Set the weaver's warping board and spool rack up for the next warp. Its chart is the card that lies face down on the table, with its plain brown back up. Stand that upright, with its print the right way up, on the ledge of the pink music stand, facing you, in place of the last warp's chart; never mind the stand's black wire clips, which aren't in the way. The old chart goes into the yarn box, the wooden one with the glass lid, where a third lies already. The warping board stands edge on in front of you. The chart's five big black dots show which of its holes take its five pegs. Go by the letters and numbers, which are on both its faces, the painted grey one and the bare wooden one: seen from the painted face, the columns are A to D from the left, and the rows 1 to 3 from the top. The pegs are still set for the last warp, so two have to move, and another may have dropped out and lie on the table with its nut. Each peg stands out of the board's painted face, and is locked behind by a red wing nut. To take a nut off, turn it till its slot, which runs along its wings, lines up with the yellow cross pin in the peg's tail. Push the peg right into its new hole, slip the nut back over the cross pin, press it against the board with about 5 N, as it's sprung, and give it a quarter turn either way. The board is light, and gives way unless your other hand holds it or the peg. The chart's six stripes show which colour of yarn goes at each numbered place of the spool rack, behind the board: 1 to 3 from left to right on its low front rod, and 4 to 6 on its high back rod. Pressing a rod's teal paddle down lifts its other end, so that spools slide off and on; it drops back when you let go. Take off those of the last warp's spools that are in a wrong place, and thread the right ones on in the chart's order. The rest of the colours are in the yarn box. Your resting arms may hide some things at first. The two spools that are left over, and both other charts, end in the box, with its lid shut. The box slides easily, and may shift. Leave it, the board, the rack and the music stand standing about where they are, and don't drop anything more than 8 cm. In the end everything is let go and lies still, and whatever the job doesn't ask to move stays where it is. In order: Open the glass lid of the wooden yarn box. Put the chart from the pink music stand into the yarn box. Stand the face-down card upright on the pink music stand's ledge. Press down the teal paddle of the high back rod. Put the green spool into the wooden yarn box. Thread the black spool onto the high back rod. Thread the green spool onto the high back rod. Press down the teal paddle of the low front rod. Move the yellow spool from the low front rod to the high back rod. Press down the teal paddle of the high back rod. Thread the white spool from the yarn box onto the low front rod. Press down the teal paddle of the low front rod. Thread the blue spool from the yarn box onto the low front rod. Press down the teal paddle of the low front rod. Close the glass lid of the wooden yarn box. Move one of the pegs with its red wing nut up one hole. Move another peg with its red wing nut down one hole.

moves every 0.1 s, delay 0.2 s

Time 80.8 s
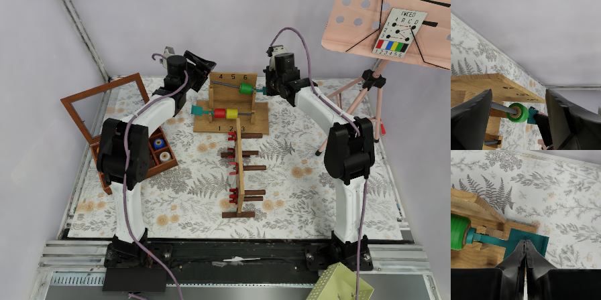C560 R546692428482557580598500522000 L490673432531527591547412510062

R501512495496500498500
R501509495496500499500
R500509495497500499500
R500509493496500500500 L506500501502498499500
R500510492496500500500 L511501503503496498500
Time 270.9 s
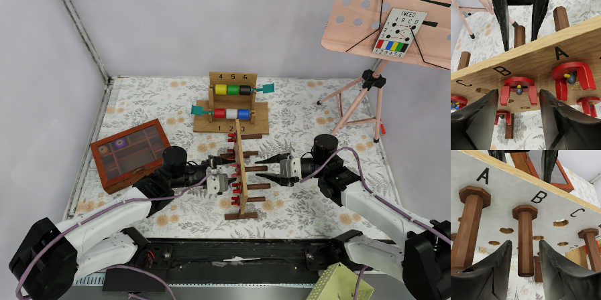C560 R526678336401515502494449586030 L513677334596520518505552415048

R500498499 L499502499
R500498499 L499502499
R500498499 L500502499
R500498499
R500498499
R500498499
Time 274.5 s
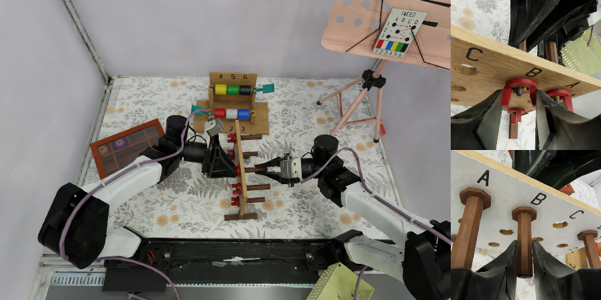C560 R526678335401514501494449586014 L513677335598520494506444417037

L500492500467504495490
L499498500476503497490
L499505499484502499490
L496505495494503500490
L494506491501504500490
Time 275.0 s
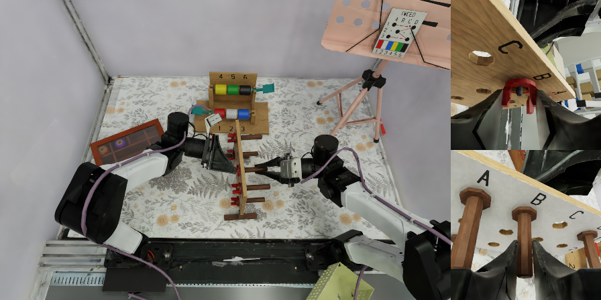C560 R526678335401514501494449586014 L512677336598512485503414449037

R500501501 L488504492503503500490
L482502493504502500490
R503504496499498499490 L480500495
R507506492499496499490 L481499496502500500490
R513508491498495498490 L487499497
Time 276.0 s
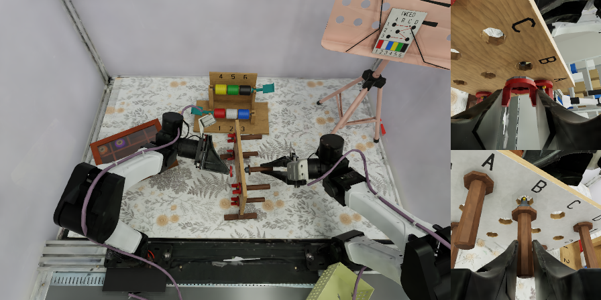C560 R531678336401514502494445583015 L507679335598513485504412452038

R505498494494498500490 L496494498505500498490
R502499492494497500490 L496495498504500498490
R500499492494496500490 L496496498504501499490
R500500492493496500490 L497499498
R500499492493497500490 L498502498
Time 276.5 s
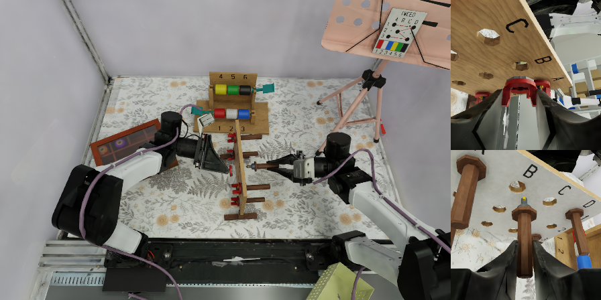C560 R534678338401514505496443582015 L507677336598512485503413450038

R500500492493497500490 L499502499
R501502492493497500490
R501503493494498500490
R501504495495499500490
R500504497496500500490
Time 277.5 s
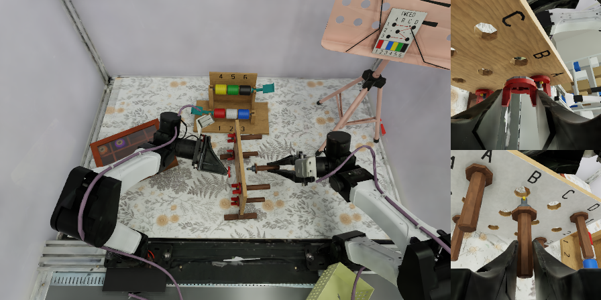C560 R534677336401514502494447585015 L506678335598512484503414449038

R500502500 L501498502
R500502500 L501498502
R500502500 L501499501
hold
hold
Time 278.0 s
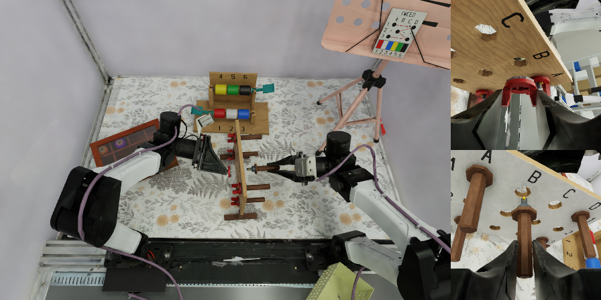C560 R535677336401514502494449586015 L506678335598512484502414449038

hold
hold
hold
hold
hold
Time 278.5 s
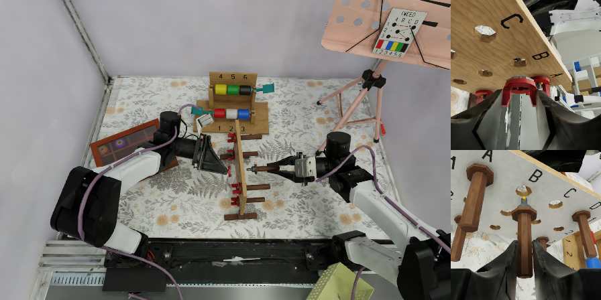C560 R535677336401514502494449586015 L506677335598512484502414448038

R506508496504497499490 L491514489500502502490
R511517491507494499490 L482527479501505504490
R518518505509498499490 L472532471500505504490
R521515519510503500490 L465531465500504503490
R512512522508505501490 L465522464
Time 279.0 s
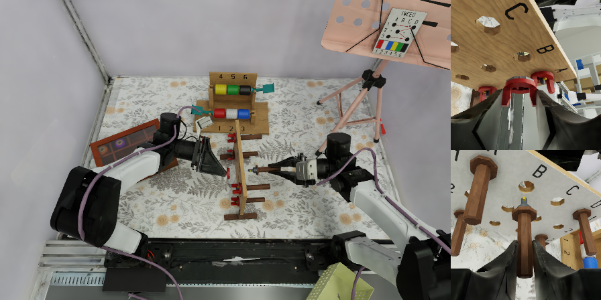C560 R536680336401515502493445583015 L504681333598514483503415447038

R502510519507505501490 L466514463501502499490
R490514504504502502490 L473506466501501497490
R484519497500502501490 L478500471502500496490
R479517489498500501490 L486500480503500496490
R478512489497498500490 L491504487503500497490
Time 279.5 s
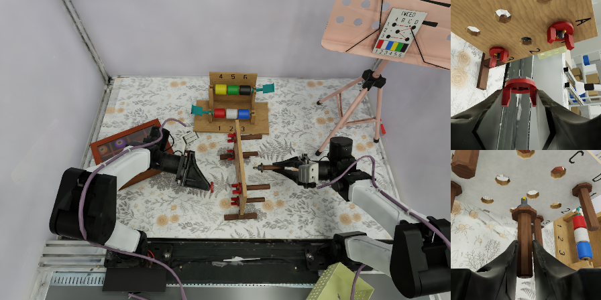C560 R540687340401515508497440580015 L492689327597518484507417445038

R485504496 L497508497502499498490
R492501501 L502511505500498499490
R498501503 L508512513499498499490
R499502503 L514512519498497500490
R499502502 L521509521498498499490
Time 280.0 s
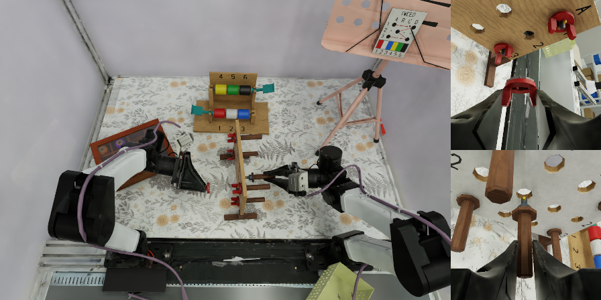C560 R534691335401514504495442581015 L490690327598518487506421439037

R499502502 L526508519497498499490
R499502502 L528502517497498498490
R499502502 L529498516497497497490
R499502501 L528499509496497498490
L527501503495498498490
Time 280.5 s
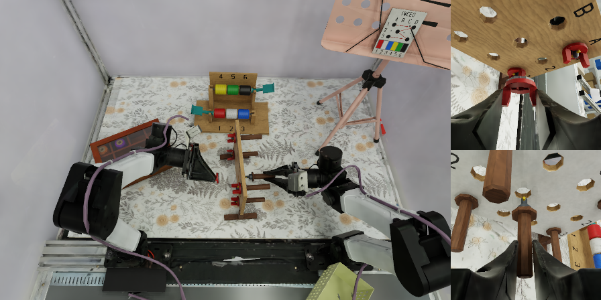C560 R533691336401514505496442581015 L498690336598515489505422438037

L524506496494499500490
L520510491494501501490
L513511492495500502490
L506511494496499502490
L502511496496498502490
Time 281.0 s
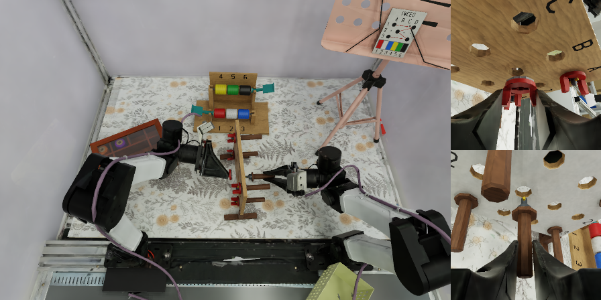C560 R533692336401515505496443582015 L507688337598511486501420440037

L500511496497498502490
L500512496496498503490
L500513495496498503490
L500512495496498503490
L500509496497499502490
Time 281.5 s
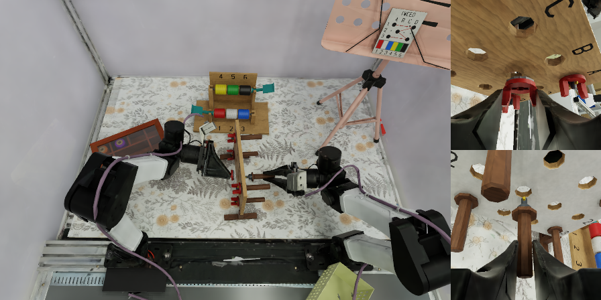C560 R533692336401515505496443582015 L508689337598511486501420440037

L501504498
hold
hold
hold
hold
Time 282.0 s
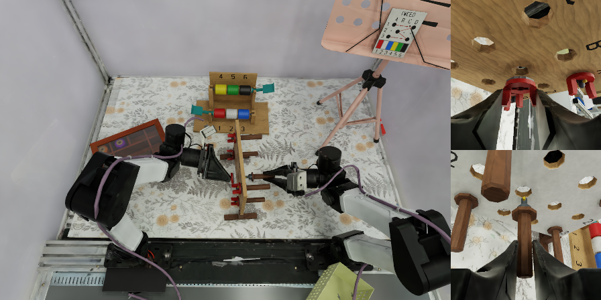C560 R533692336401515505496443582015 L508691336598513488503418443037

hold
R498498502 L503499502
R495497503500501501490 L506498503500499500490
R493498500500500501490 L508499502500500500490
R493498498501499500490 L509498501501501499490
R496499498 L506497502
L504496503
L502495504
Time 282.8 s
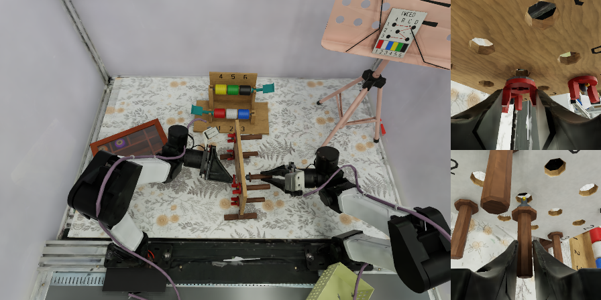C560 R531691335401514503495442582015 L510692335598513486503417445037

L502495504
L502496504
L501496504
L501496504
L501497503
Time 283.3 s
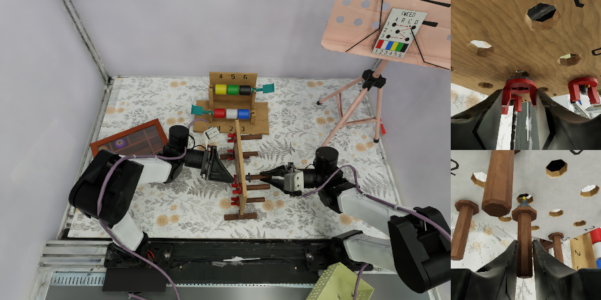C560 R531691335401515504495442582015 L511692335598513486503417444037

L501497503
L501497503
L501497503
L501498502
hold
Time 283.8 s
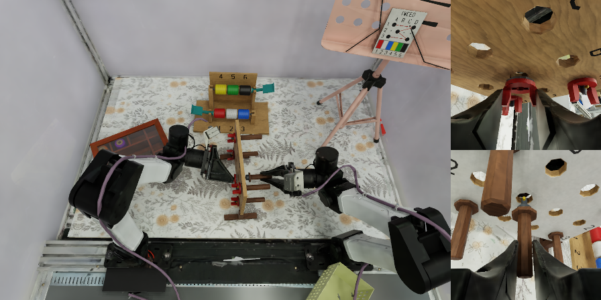C560 R531691335401515504495442582015 L511692335598512486502418443037

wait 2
R497498503500501501490 L500500501
R495497505501502501490 L501500501
R492498503501501501490
R492500500500500501490 L501501500
R494502500
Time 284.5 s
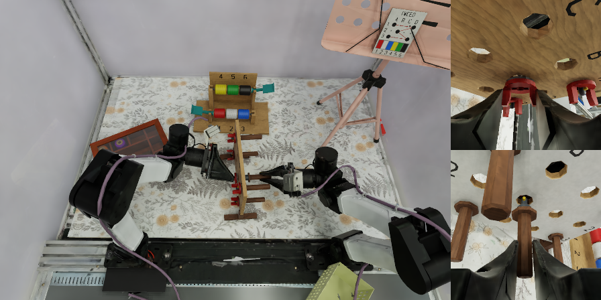C560 R530691335401515504495442581015 L511691336598512486502418443037

R497502500
R499502500
R499502500
R499502500
R499502500
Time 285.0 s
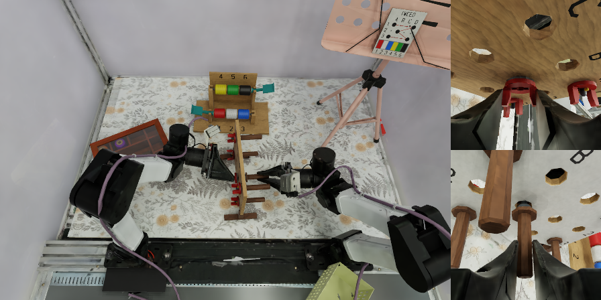C560 R529691335401515504495441581015 L511691336598512487502418443037

R500502500
hold
hold
hold
hold
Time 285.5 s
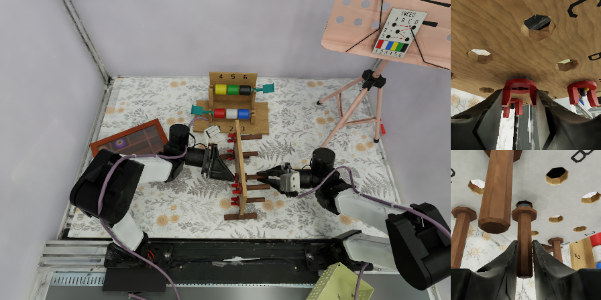C560 R528691335401514504495442581015 L511691336598512486502418443037

R499500502500501500490 L500500501
R497499504500502500490 L501500501
R495499504
R493499503 L501500500
R492500500500501500490
R492500499500499500490
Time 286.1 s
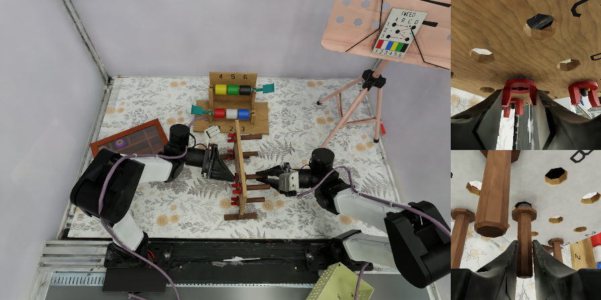C560 R527691335401514504496443582015 L512692336598512486503418443038

R494500499
R497500500
hold
hold
hold
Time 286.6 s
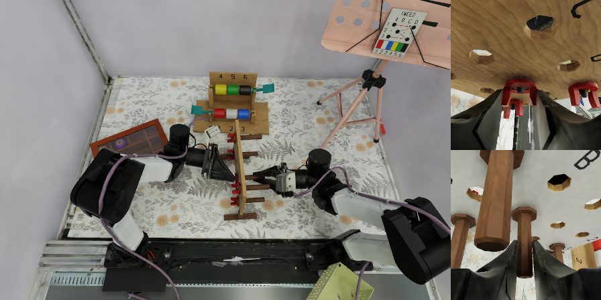C560 R525691335401514504495442582015 L512692336598512487503418443038

R498499499 L502499500
R497498497500499500490 L505498500501500500490
R497498498 L505498500
R497498498 L504498500
R497498498 L503498500
R497498498 L502498500
R498498498 L503498500
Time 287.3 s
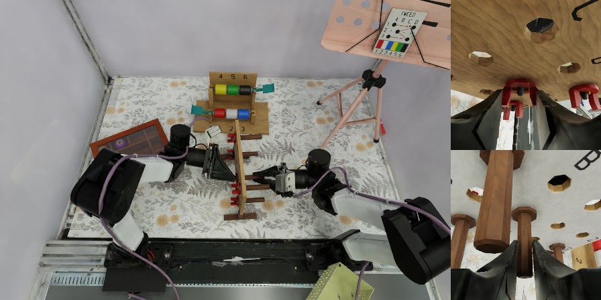C560 R525691335401514504495442582015 L512692336598513487503418443038

R498498498 L503498500
R498498498 L502498500
R497498498 L502498500
R497498498 L501498500
R498498498 L501498500
R498498498
R497498497501498500490 L501502502503500501490
R496497496501497501490 L501507503506499502490
R497497496 L500508504514499503490
R497497497 L500510505522498503490
R497497497 L500507506531497504490
R497497497 L500504506539496504490
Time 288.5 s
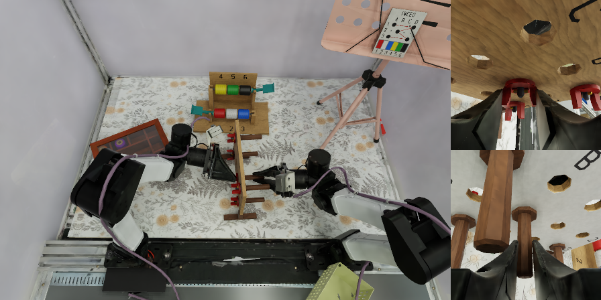C560 R525692335401514504495442582015 L513692336598513486502421439038

R497497496 L500502507544496504490
R497497497 L500500508548496504490
R496497496 L500497507551496503490
R496497495501497501490 L501495508553496502490
R496497495500497501490 L501493509553496501490
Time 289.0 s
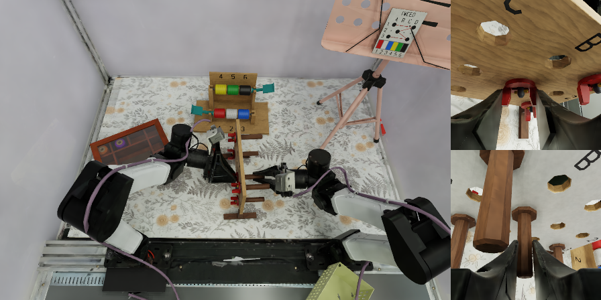C560 R525692335401514505496442581015 L513691336598520493504449414038

R496497495500497501490 L501491509553497501490
R496497495500497501490 L501489509553497500490
R496497494501497501490 L501487509554497500490
R496497494501496501490 L502485509554497499490
R496497494501496501490 L502483509555497498490
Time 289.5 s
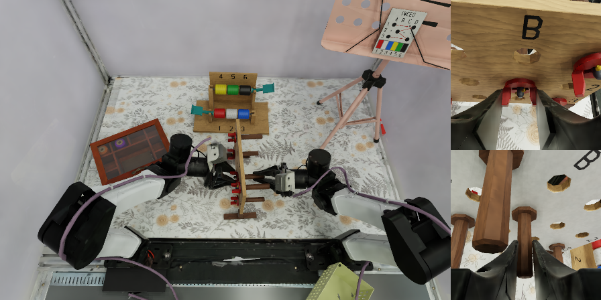C560 R525691335401514505496442582015 L513691335597525505506497400038

R496497494501496501490 L502485504550498498490
R496497494501496501490 L502488499545500498490
R496497494501496501490 L501492497534500498490
R496497494501496501490 L501497494525502499490
R498499496500498500490 L499499495516502499490
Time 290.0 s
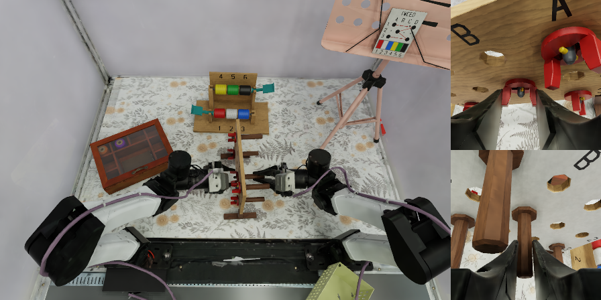C560 R525691336401514505496442582015 L513691335596523517506543410038

R499500498500499500490 L496502496509501500490
R499500498 L497502496506502499490
R499500498 L497502496505501499490
R499500497 L497502496505501499490
R499500497 L497501496504501499490
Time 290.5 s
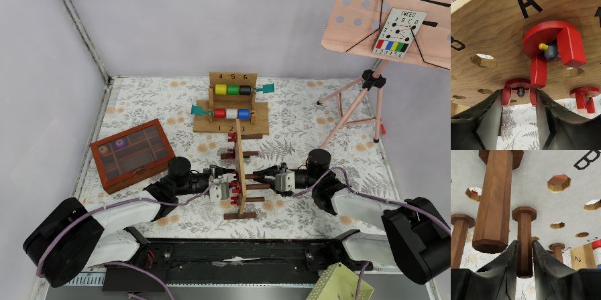C560 R525691336401514505496442582015 L513691335596521520506554416038

R499500498 L497501496504502499490
R499500498 L497501496504502499490
R499500497 L497502496504502499490
R499500497 L497502496504502499490
R499500498 L497501496504502499490
R499500498 L497502496504502499490
R499500498 L497502496504502499490
R499500498 L497502496504502499490
R499500498500499500516 L497502495504502499514
R499500498500499500516 L497501496504502499510
R499500498500499500515 L497502496504502499509
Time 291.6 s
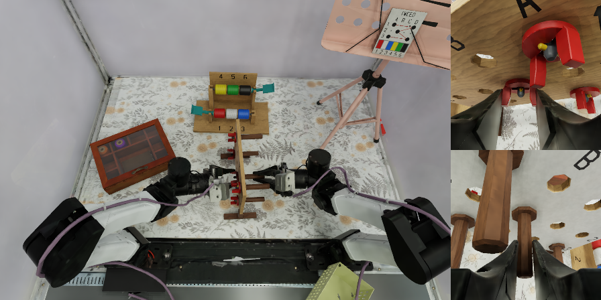C560 R525691336401514505496442582015 L513691335596521520506554416038

R502500502 L494507496
R504500503 L494510497
R503500502 L495508498
R502500502 L497503500
R511507493498496499500 L485516499490495505500
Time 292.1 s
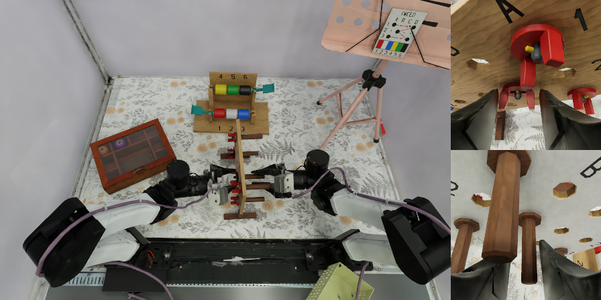C560 R524692334401514503494442582030 L513691333597519518504558419048

R519513484496491498500 L472530498482492509500
R534515497489502496500 L463520505477483507514
R543514509483513495500 L461507511474476505514
R543509518477524494525 L466481518478472497528
R538505521474530493525 L470463526482469491518
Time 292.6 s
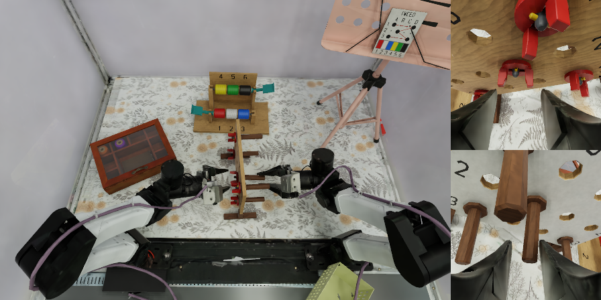C560 R531694334401516504494446584030 L506692334594523524509552415056

R530496520478529495540 L470465539484469490519
R527488522482530497529 L470474547485469491508
R521485521489524499526 L473491541486475494507
R515485517494518500510 L479500531488481497500
R509489514497511500500 L488500519491488498500
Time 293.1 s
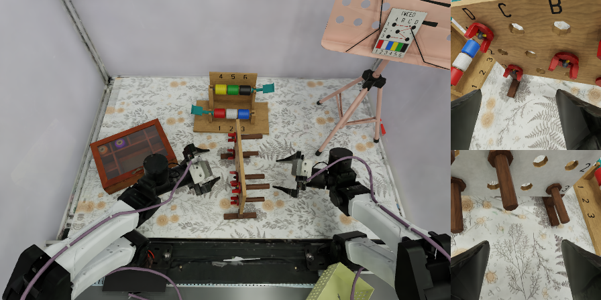C560 R544694340407524528519466592080 L496682343585520549540537416085

R507492512499508499500 L493496514495492498500
R505492511500506499500 L497493511497494498500
R504491510501505499500 L497492510498495498500
R503490510502504500500 L498492510498495499500
R503490510503504500500 L498492510498495499500
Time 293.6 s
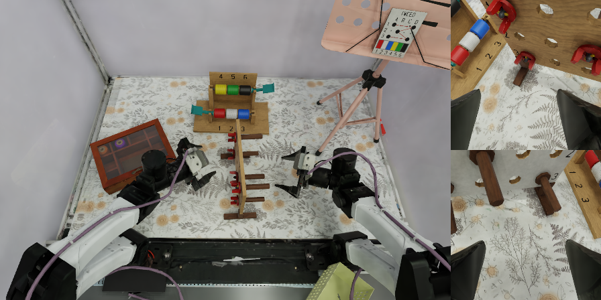C560 R546693341410527535528472592086 L492684347580523555548531418086

R503491509503503500500 L498493509498496499500
R502494506503502500500 L498496506498497499500
R501495504 L498501502
R500497502 L499502500
R500498501
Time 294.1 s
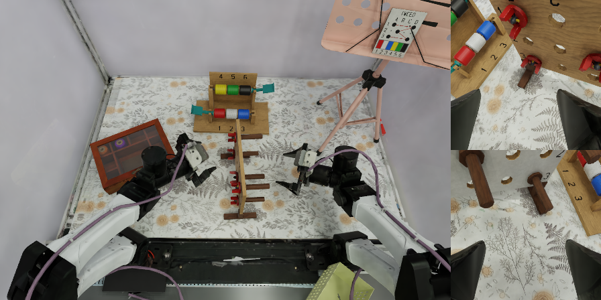C560 R547691343412527538531471591086 L492681349579522558551529419086

R499498501
R499498501
hold
hold
hold
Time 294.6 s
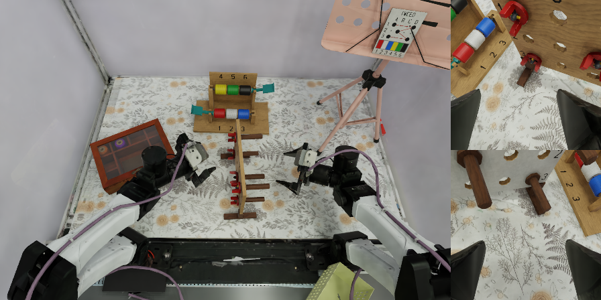C560 R547691344412526539531470590086 L492682349578523558552528419086

hold
hold
hold
hold
hold
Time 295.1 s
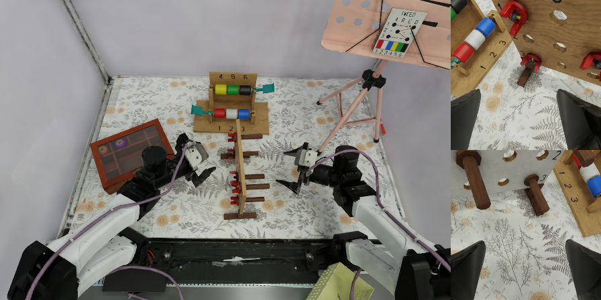C560 R547691344412526539531469590086 L492682349578523558552528419086

hold
hold
hold
hold
hold
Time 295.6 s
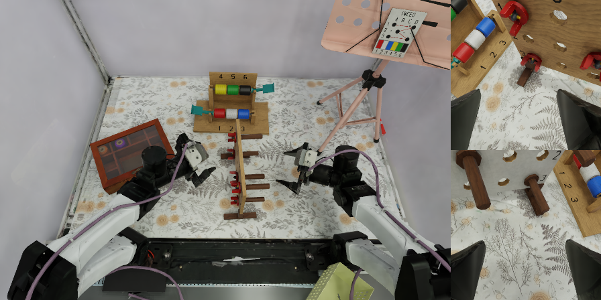C560 R547691344412526539531469590086 L492682349578523558552528419086

hold
hold
hold
hold
hold
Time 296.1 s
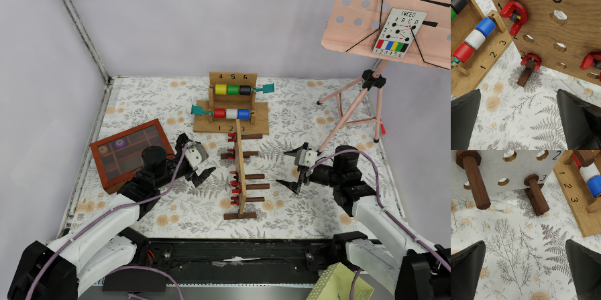C560 R547691344412526539531469590086 L492682349578523558552528419086

done
